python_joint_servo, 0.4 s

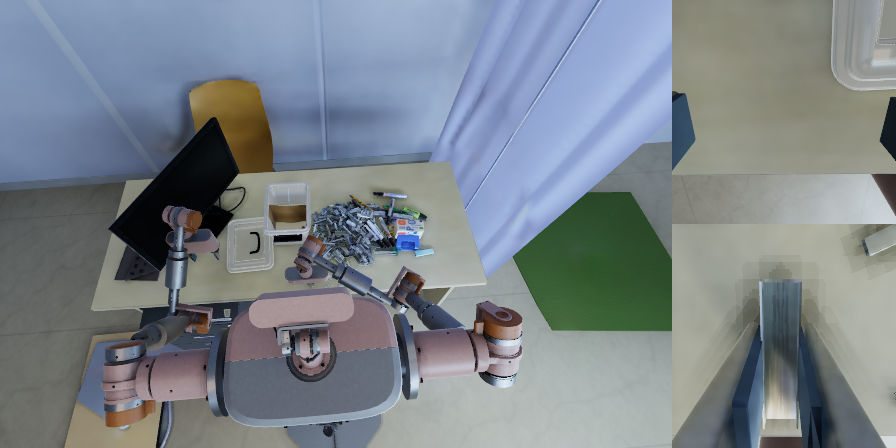R joints 137 -108 -143 -69 20 105 58, 363 35 18, 18 -2 -98, 0 -100 2, 11. L joints -114 -86 103 -109 -13 131 -18, 450 406 118, -1 -1 -100, -2 -100 1, 78. Camera -108 -50 1261, 50 -2 -87, -8 -100 -2
right.servo_j([2.397, -1.880, -2.499, -1.201, 0.352, 1.831, 1.010])
right.gripper.move(0.011)
left.servo_j([-1.982, -1.497, 1.801, -1.905, -0.231, 2.289, -0.312])
left.gripper.move(0.078)

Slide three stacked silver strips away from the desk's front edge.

right.servo_j([2.407, -1.867, -2.532, -1.206, 0.384, 1.815, 1.027])
right.gripper.move(0.025)
